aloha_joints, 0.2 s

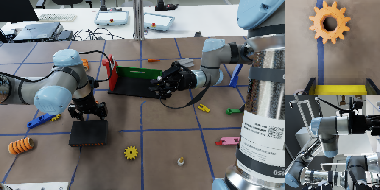R joints 84 -52 101 -23 -32 -107, 384 -50 195, -38 89 25, -19 18 -96, 28. L joints -95 -98 -135 -41 89 -5, 356 206 16, -8 -1 -100, 1 -100 1, 80. Camera -16 -11 612, 65 0 -76, -2 -100 -2
[-1.654, -1.705, -2.364, -0.724, 1.555, -0.085, 0.91, 1.468, -0.915, 1.761, -0.404, -0.554, -1.866, 0.32]

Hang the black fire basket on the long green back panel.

[-1.640, -1.570, -2.315, -0.887, 1.515, -0.091, 0.46, 1.468, -0.915, 1.761, -0.404, -0.554, -1.866, 0.32]
